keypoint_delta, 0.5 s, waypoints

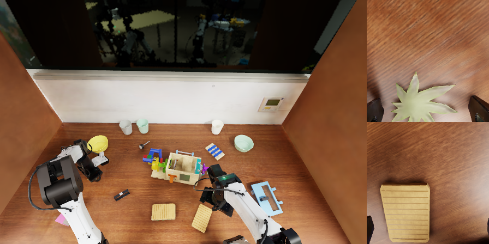R 167 803 239, -1 100 0, 90 0 -44, 93. L -464 873 408, -1 100 -1, 79 0 -61, 73. Camera 886, 2 73 69, 100 -3 0

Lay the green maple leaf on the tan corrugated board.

R500500500496500503504500499 L499505501490500507512501492
